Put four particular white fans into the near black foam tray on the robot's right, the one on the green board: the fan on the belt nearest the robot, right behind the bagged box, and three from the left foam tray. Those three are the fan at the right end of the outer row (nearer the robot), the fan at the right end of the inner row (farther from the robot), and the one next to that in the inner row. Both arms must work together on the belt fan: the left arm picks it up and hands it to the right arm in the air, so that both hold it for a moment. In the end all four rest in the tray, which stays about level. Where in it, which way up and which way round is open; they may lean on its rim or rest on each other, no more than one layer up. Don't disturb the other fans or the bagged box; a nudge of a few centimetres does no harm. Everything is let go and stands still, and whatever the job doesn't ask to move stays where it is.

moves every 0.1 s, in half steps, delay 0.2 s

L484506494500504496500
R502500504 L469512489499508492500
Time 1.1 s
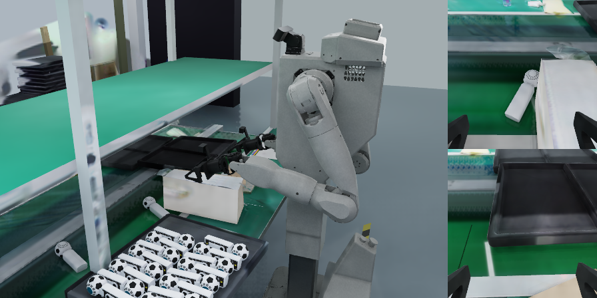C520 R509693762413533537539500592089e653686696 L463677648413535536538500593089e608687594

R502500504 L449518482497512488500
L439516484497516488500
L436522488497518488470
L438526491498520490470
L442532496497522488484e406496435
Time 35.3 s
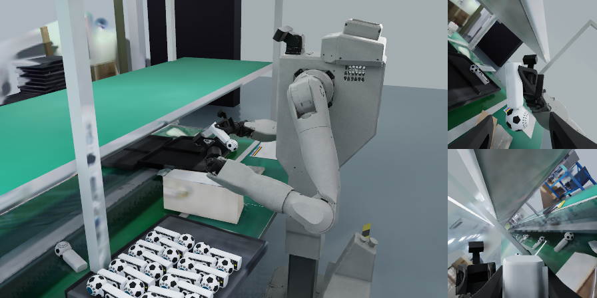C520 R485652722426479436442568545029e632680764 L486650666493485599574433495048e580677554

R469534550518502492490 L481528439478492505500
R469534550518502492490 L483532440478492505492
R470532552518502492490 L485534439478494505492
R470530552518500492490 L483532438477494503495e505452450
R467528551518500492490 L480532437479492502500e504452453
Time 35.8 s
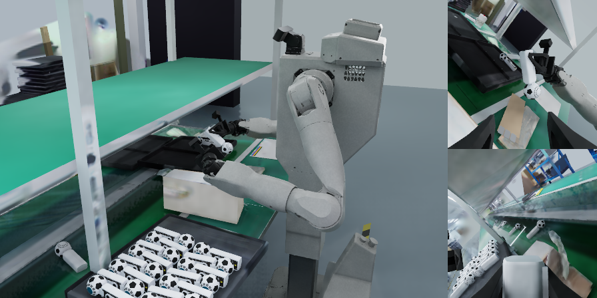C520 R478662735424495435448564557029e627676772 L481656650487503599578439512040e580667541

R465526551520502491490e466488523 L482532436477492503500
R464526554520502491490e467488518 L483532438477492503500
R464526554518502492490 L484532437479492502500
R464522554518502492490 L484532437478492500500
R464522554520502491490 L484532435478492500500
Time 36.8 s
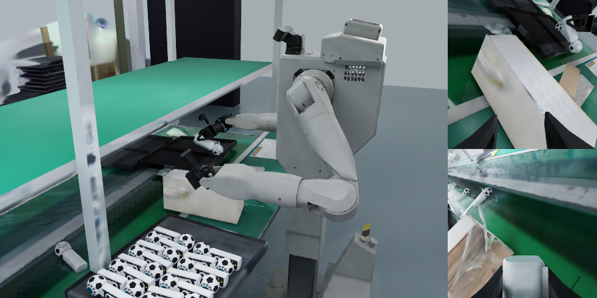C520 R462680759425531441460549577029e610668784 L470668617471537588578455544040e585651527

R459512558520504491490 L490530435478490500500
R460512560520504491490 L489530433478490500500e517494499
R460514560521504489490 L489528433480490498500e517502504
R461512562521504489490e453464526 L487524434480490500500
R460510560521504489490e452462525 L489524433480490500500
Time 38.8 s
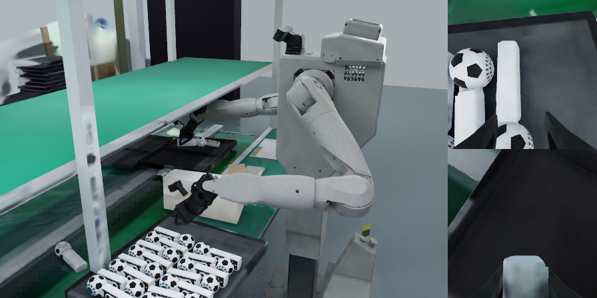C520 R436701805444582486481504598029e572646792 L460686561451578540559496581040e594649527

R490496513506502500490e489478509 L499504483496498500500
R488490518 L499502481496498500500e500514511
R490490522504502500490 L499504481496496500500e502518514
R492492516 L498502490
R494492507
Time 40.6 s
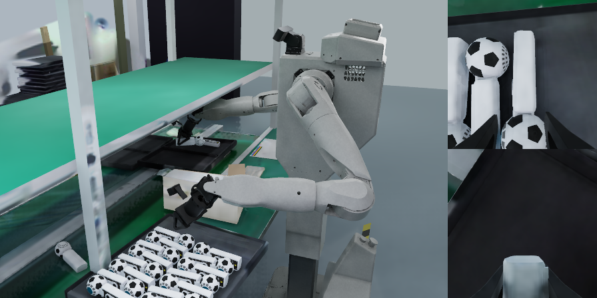C520 R433702809445583491483499598029e568643792 L460688557450579535556499583040e593652530

R500566496 L475536523489506489500
R502568490500500496490 L474534520491504493500e454508500
R504564490 L475532519496504495500e463514505
R501548491 L476532516
R501540493 L480534515
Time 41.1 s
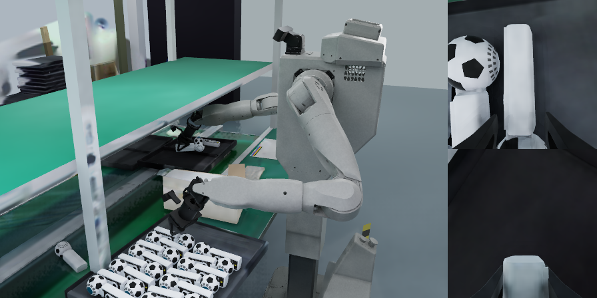C520 R433714809446584492483498599029e565645788 L455697562458585531560500580040e585652528

R500522496 L479526513
R503512497 L479520511
R503506497 L487510505
R504506498 L493502503
R504506498500500500521 L496498502499500503460
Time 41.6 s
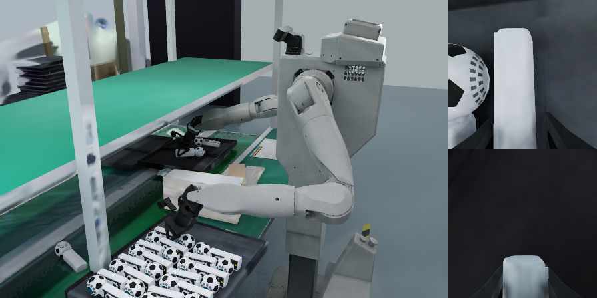C520 R432719808446584492483499599029e563647786 L452705565460586532559498580040e581655530

R504506498500500500521 L496498502499500503460
R502504499500500500519 L499500503500500500472e498492494
R502504499 L500498504500502500472e497492493
R502504499 L501498502500502500472
R502504499
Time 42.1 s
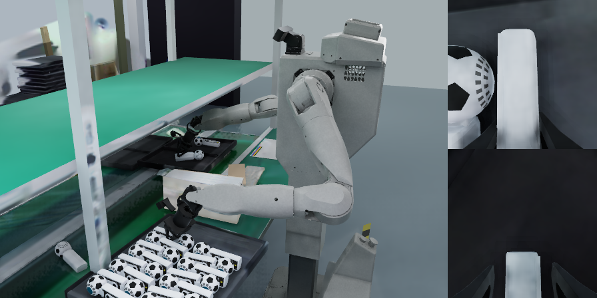C520 R432718808446584492483499599048e564647786 L451704564459586531559500581029e581655530

hold
R506484500 L504482498502500504490
R511466500 L507462497505500507490
R518448506 L510440492509500511490
R521438515 L514434492510500513490
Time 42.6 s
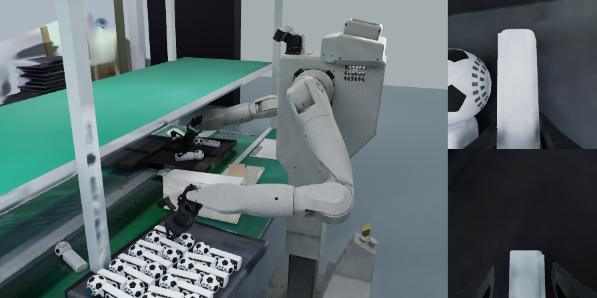C520 R433716807446584491482499598048e566647788 L452701564457585532560500580029e582655530

R524436505496500502500 L521442515515502509490
R527440491491500504500 L525452535518504506490
R526454469483500507500e547490530 L522464553520506502490
R529466455480500509500e549496525 L520472563522508500490
R530470453480500509500 L518476564522508500490
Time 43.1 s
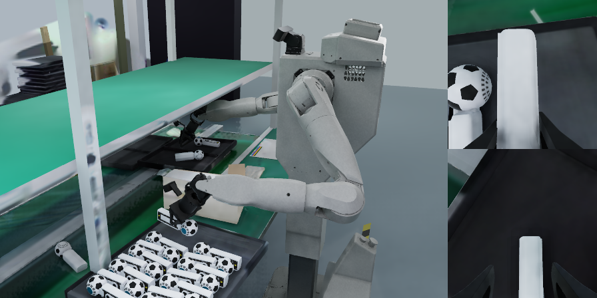C520 R438700805443581485483506598048e575645794 L456687569452576543562494578029e589656531

R529474451480500509500 L517474567520508500490
R529474449480498509500 L519476570522508500490
R530476446478498509500 L519478570522508500490
R530476448478498509500 L520476568522506500490e506510510
R532478447480498510500e547500513 L520476568522506500490e505506507
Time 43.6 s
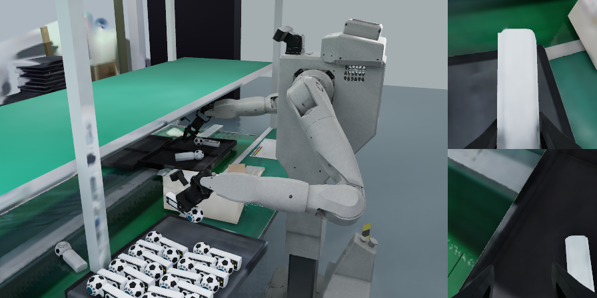C520 R444692791436571469480523595048e586646798 L461682586456567559567481571029e591660535

R532478447480498510511e546496516 L522478567522508500490
R532472452480498510511 L521478565522508500490
R531472455480498510507 L520476568522508500490
R533476449480498510500 L519476570522508500490e498506505
R534478447480498510500 L518474568523508499490e496500500
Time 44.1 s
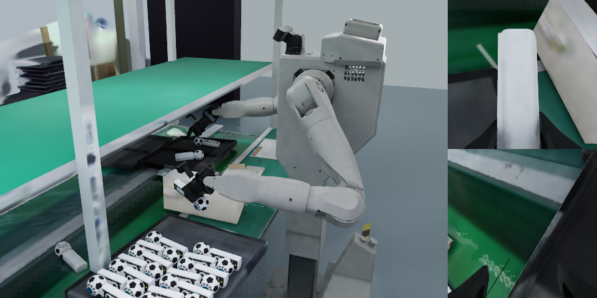C520 R450683778430557456475538589058e597647799 L466677603461556573571468562029e592663539

R536480446480496510500 L521476565522510500490
R534478447480496510500 L522478562519508499490
R533476449480498510500 L519474566522508500490
R534474447480496510500 L520474569523508499490e491502499
R536476446480496510500 L519474566523508499490e487494490
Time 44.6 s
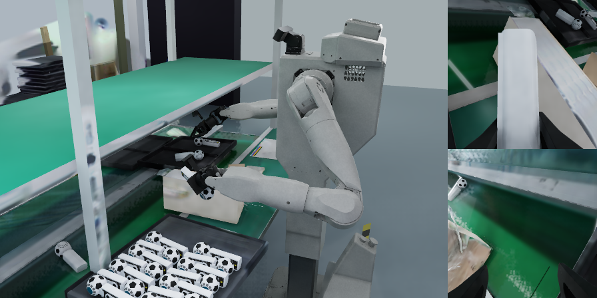C520 R458676765426540446469551580058e606650799 L472672620468541585575456550029e592666542

R537476448480496510500 L523476564519510499490
R537476448480496510500 L522476562519510499490
R537478448482498510500 L519472566523508497490e485510506
R538476447482498510500 L520470568523508497490e483506501
R538476447480496510500 L521474565521508498490
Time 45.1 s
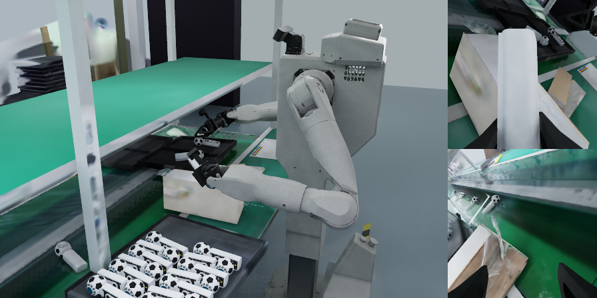C520 R466669752424523439461560570058e615652798 L477667637475524594576446535029e590668544

R537476450480496510500 L518470564521508498490
R538476451482498510500 L518468564523508497490e483516516
R539474449483498511500 L521470565523508497490e479514513
R541474448481496512500 L522472562519508499490
R539476449480496510500 L518470564521508498490
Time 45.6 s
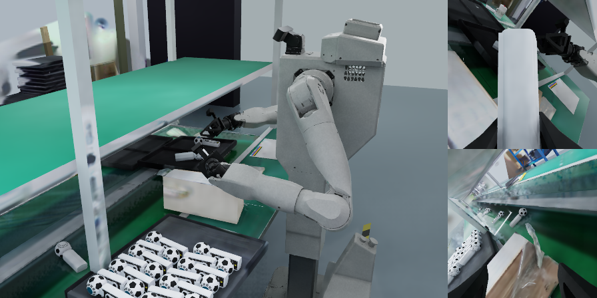C520 R475661739424504435453566559058e623655795 L484662654483508598576438518029e587672549

R540476451482498508500e531522476 L518466564522508495490
R540472451482498510500e530524474 L521468565522508495490e481524532
R542474445480498510500 L519468561522508495490e480522530
R542478445480496509500 L519468561520508496490
R542474450480498509500 L517468560519508494490
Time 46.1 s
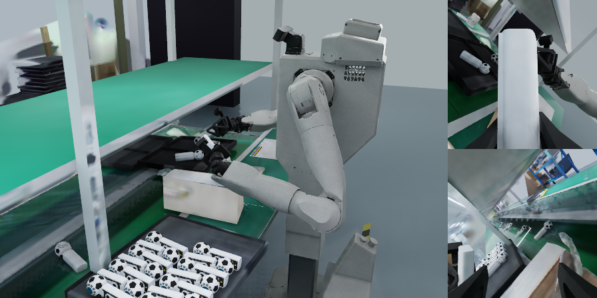C520 R484653728425487435446569548058e630658791 L490656670490492599574433502029e584678556

R541472453480498510500 L517466562521508493490
R543470452480498510500 L519468561521508493490
R538472456482498508500 L515470557519506494490
R524482470489498505500 L508476536514504496490
R521486478491500504500 L505480528511502495490
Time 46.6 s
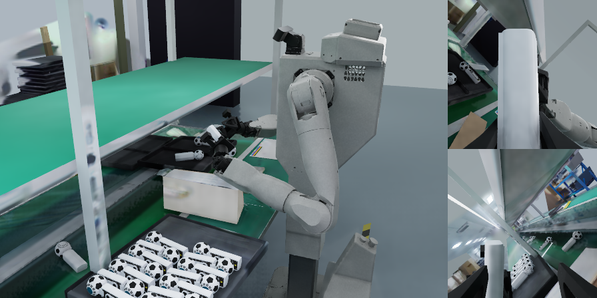C520 R494647716428470437439571536058e636662786 L496650686496477597570430486029e582684566

R519484479492500506500e515514479 L507482527509502496490
R521486478491500504500e515516479 L507482527509504496490e489510520
R517488480493500503500 L509482527509504496490e487508516
R512492486494500502500 L502488516506502500490
R509494490 L501490513506502500490
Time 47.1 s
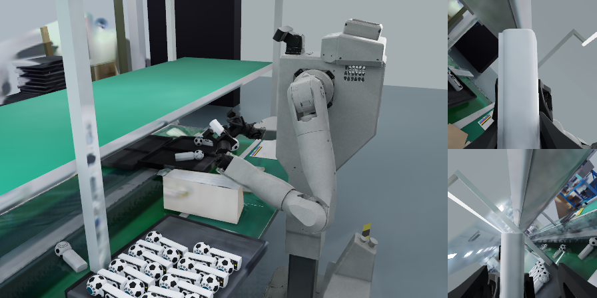C520 R499643711429463440437571531058e639665782 L499647693498470595567429479029e581687573

R509494490496498502500 L501490513
R511492489497498503500 L504490514506502498490
R509492490495500504500 L505490513506502498490
R509492490 L504490514506502498490
R506494493 L501490508
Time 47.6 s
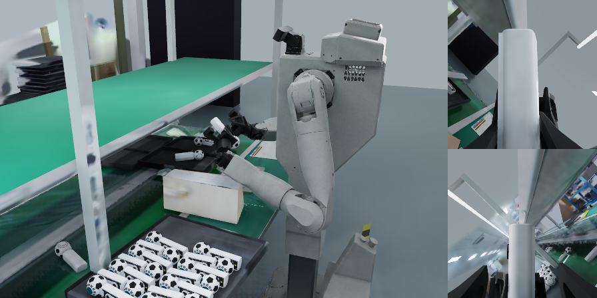C520 R501642710430460441435571529058e640665781 L499646696499467594566429476029e580688575

R503496497 L499492503
R501498497 L498496501
L498496501
L498496501
L500496500
hold
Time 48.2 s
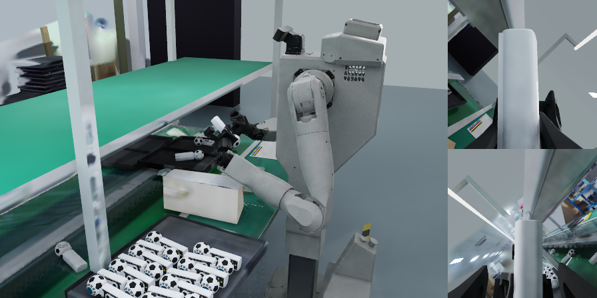C520 R502641709430459441435571528058e640666780 L500645697499466594566429475029e580689577

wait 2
R490494491
R478490483498500501500
R467482477
R461474475
R459476474498500501500
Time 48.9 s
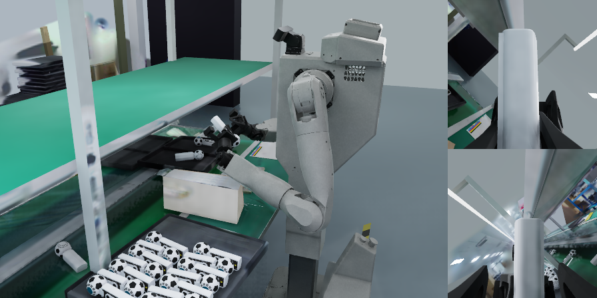C520 R499639705431458441435571527058e637669778 L499645697499465594566429475029e580689577

R461476473
R465480478
R472484484
R484490492498498501460
R492498497500498500460
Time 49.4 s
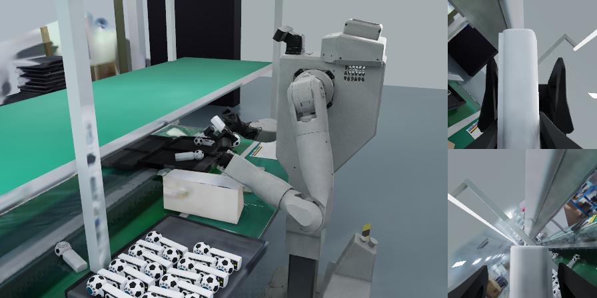C520 R491634699431457442434571526058e628675773 L499644697499465594566429474029e580689577

R496502502500500500460
R498500501500500500472e501504493
R498500501500500500472
R499502498500498500472
hold
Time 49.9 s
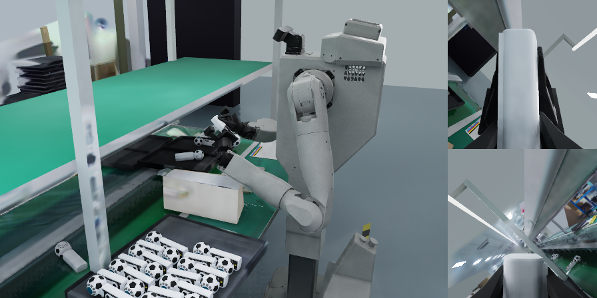C520 R490634699431457442434571526029e626676772 L500644697499465594566429474029e580689577

hold
L499500498500500500521
L499500498500500500521
L500502500500500500518
R501496502
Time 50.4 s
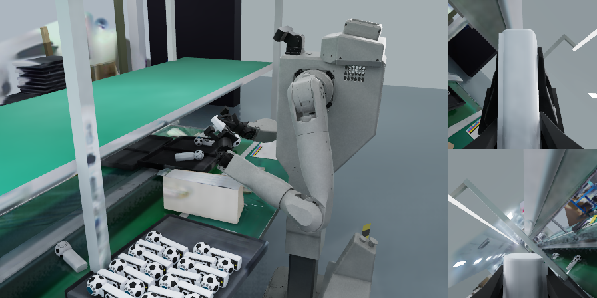C520 R490635698431458441434571526029e626676772 L500644697499465594566429474045e580689577

hold
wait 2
R505498513 L492500482
R511498526 L485500463
R513506540504502498490 L475504445496500502500
R511516552507502497490 L474510437493502503500
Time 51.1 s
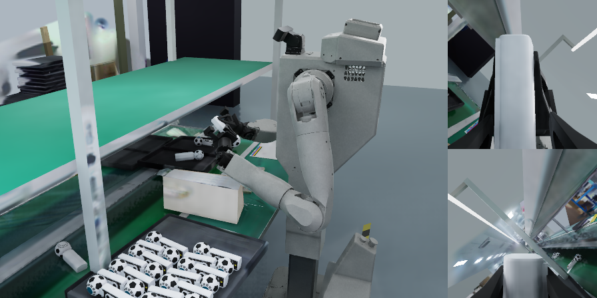C520 R490634700432457441434571525029e627675773 L498643694499463593566430473048e579688575

R501528549510502494490 L472514434488502507500
R490540543514502492490 L471518436483500511500
R482546540517502493490 L469520437479500513500
R479544537518502492490 L470520439478502514500e462454420
R475538539519502494490e494488516 L469522437477500512500e462450419
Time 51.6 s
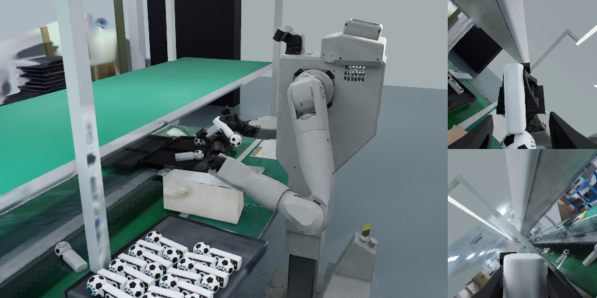C520 R490642711429465439438571532029e631669780 L490645678501472596571433480048e574682562

R476538541519502494490e493490514 L468524435475500513500
R474538541518502492490 L468524435477500512500
R473540539520502491490 L470524439479498511500
R471536540520504491490 L469524437478498509500
R470532543520504491490 L472526438477498507500e483444440
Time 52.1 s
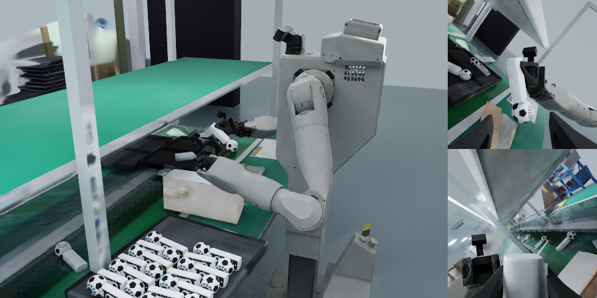C520 R485652719427480435442569543029e629666783 L482649662502491600579439493048e567670545

R471534540520502491490 L471528436477496507492e486442441
R470534543521502493490 L470526434478496509492
R468534544520502491490 L471526436477496507495
R468534544520502490490 L472528438476496506500
R467530544520502491490 L474526437478494505500
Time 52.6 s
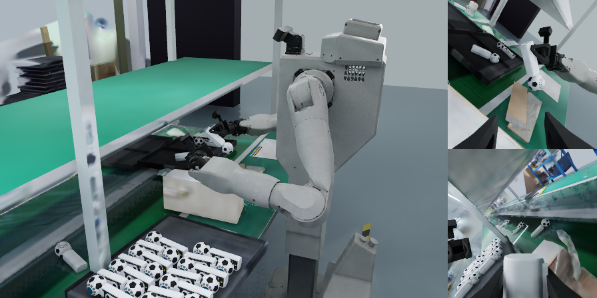C520 R478661728425495434447565555029e625663788 L474654646498509600583445506040e565659533

R467530544520502491490 L473526435478494505500
R465528545520502491490 L477528434478494505500
R465526547522504491490e473496507 L477532434477494503500
R465526547522504491490e472496505 L478530433479492502500
R465526545520502491490 L479528435479492502500
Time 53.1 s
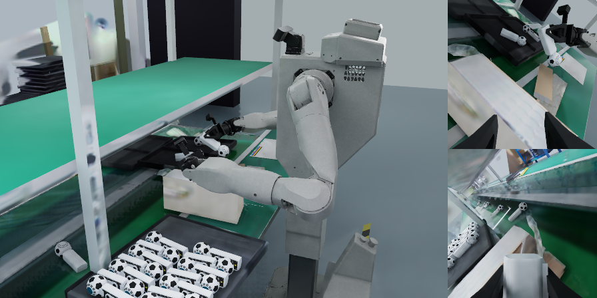C520 R472670737425514435453559566029e619660791 L466659630492527596586453521040e566650526

R463524541520502491490 L481528434479490502500e515468479
R464522543520502491490 L481530434478490500500
R463522546520504490490 L482530432478490500500
R461522547521504489490 L482530432480488500500
R461518547522504491490 L484532431480488500500e525500498
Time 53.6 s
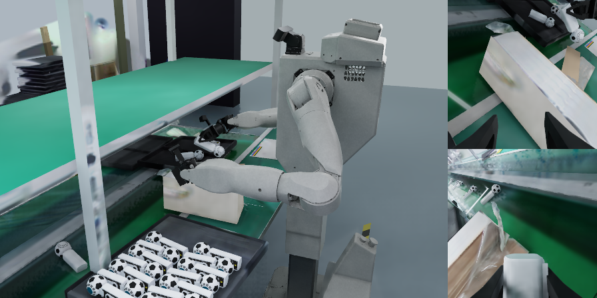C520 R464678747427531439459551576029e611658793 L461664613483543589585461536040e570644521

R461518547520502491490 L487530432481488501500e525506503
R461520547520502491490 L488526431483486501500
R462518549522504491490 L490528430482486499500
R463516546521504489490 L491532428480484500500
R463516546521504489490 L491530428480484500500e528514510
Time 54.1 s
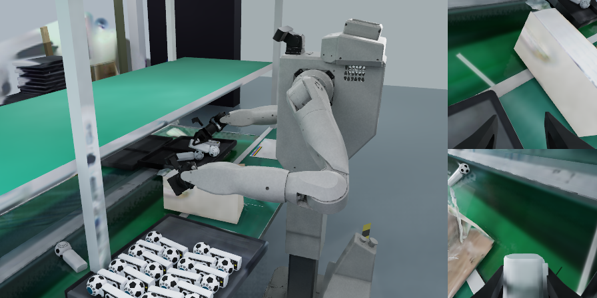C520 R456686757430549448464539585029e602656794 L457670596473557578580469551040e575642521

R459514547522504491490 L496528428482484499500e530522514
R461514551522506491490 L494524429485484500500
R461516551521506489490 L497522432485484500500
R462516549521504489490 L498524427483482501500e528512510
R460512549522504491490e450468510 L502526428483482501500e530520515
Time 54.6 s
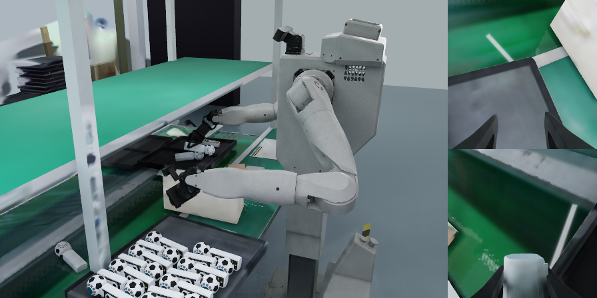C520 R449693767435564460470527592029e592653794 L454676578462568563573480566040e582644522

R463512550524506490490e452466509 L504528427485482500500
R462506555524508490490 L506526430487482499500
R462504555522506491490 L504522433485482500500
R472500536513504495490 L505514455491488499500e516522517
R477498529512504497490 L509514466493492499500e515526520
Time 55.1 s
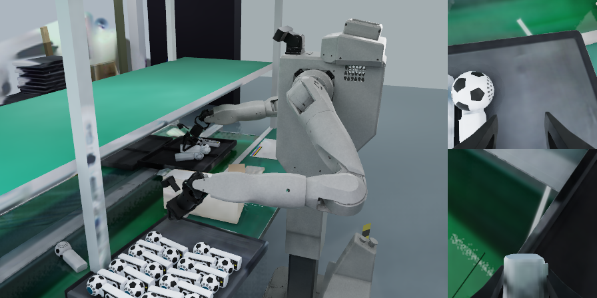C520 R441699778441577476475512596029e582648795 L454682561453575546562491578040e588646524

R486508523511504495490e477474507 L502510464494490500500
R485508526513504495490e476470510 L503508466494490500500
R482492529509504496490 L502506469494492500500
R481482532509504501490 L502506480496494500500
R487490525509504501490 L504508483497496497500e504520516
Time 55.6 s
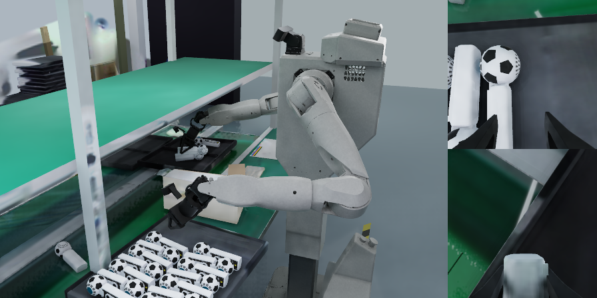C520 R438703780445582481476506597029e576644795 L456684553450578538556496582040e591649527

R494502518506502498490 L504508483497496497500e503522518
R495504519505502496490e489476509 L499502483498494501500
R493500518506502498490e485472511 L500502485496496502500
R487486521507504501490 L501502482496496502500
R486480523505504502490 L501502487e502514510
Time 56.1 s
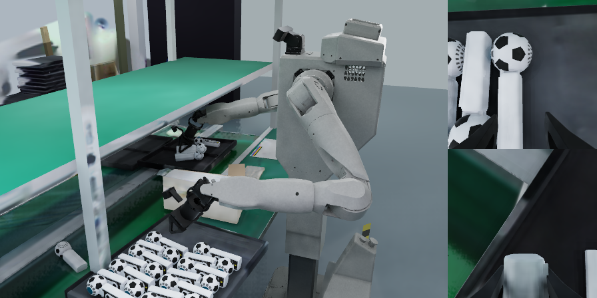C520 R438705783448584485477503597029e573642795 L457686549449579534553497584040e592652529

R491488515 L501502491e499512509
R496494512
R499498509
R499496507
R499496507e498490505
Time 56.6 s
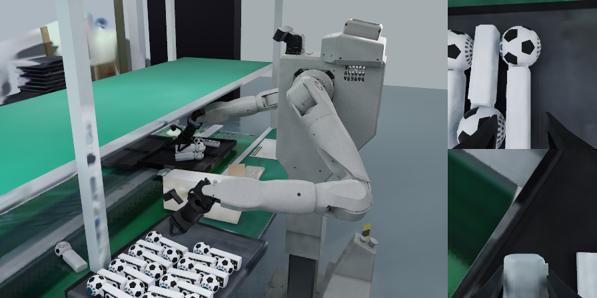C520 R436703785447584488479501598029e572640796 L457687547449580532552499585040e593653530

R499496507
R497492508
R498496505
hold
R501502502
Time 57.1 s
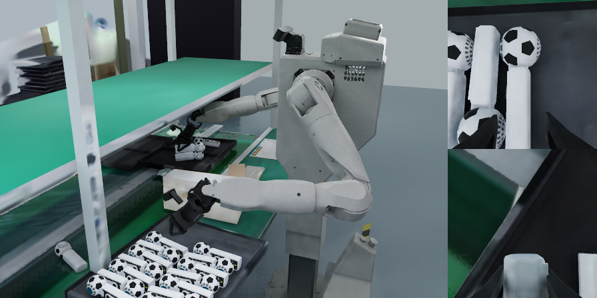C520 R435702785447584487478501598029e571639796 L457687547449580532552499585040e593653530

R501502502
hold
hold
hold
hold
